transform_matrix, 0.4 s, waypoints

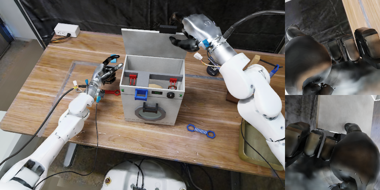R 579 -33 442, 42 71 -57, -77 -6 -64, 24, tips 5 -141 242, 5 -173 242, 13 -140 144, 30 -147 140, 45 -146 123. L 661 179 168, 46 -87 18, 81 33 -48, 95, tips -53 107 240, -57 217 239, -17 145 148, 0 152 138, 18 158 127. Camera 38 -11 887, 54 7 -84, 14 -99 0
right matrix: 0.489 -0.766 0.417 0.579 -0.700 -0.060 0.711 -0.033 -0.520 -0.639 -0.566 0.442; gripper: 0.024; thumb: 0.005 -0.141 0.242; index: 0.005 -0.173 0.242; middle: 0.013 -0.140 0.144; ring: 0.030 -0.147 0.140; little: 0.045 -0.146 0.123
left matrix: -0.356 0.811 0.464 0.661 -0.370 0.334 -0.867 0.179 -0.858 -0.480 0.182 0.168; gripper: 0.095; thumb: -0.053 0.107 0.240; index: -0.057 0.217 0.239; middle: -0.017 0.145 0.148; ring: 0.000 0.152 0.138; little: 0.018 0.158 0.127

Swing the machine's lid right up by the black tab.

right matrix: 0.348 -0.881 0.322 0.624 -0.727 -0.036 0.686 -0.032 -0.592 -0.472 -0.653 0.455
